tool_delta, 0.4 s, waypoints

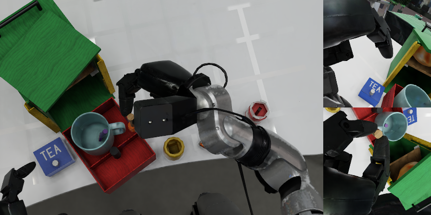R -50 725 161, -52 69 -50, -69 0 72, 11, tips -7 78 127, -4 96 125, -47 46 60. L -199 770 37, 39 74 56, 49 35 -80, 89, tips -6 -31 128, -7 -136 135, -43 -44 60. Camera 951, 0 97 24, 100 0 0

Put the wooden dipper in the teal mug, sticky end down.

R555567543473497527489i500500500m500500500 L500500500500500500505t500499500
